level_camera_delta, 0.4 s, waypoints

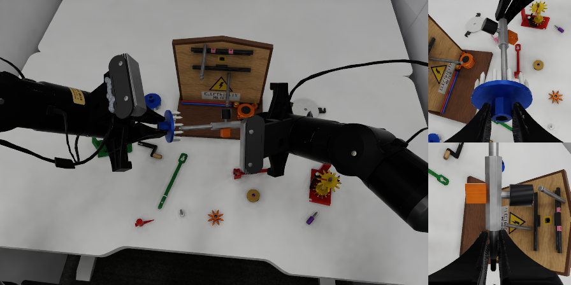R 61 446 295, -51 63 58, 0 -68 73, 6. L -90 401 262, 63 72 30, 17 25 -95, 16. Camera 702, 0 87 50, 100 0 0

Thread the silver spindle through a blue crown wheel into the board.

R499492500501501502494 L503496501500500499484
